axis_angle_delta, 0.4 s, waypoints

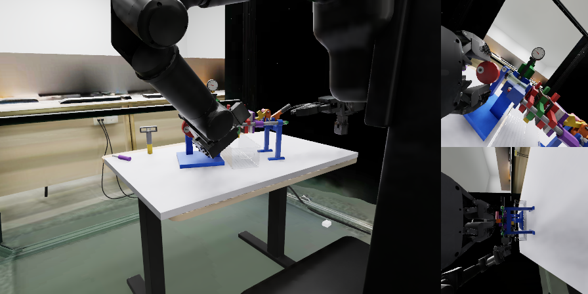R 292 -134 160, 37 91 -17, -93 38 1, 7. L 397 246 129, 97 -22 -7, -17 -53 -83, 64. Camera -407 690 313, 79 -55 -26, -57 -82 0

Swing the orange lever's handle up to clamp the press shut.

right gripper: 0.7
left position: 2.1 -1.1 2.1; rotation: 0.54 -0.48 -0.69 14.4; gripper: 2.3
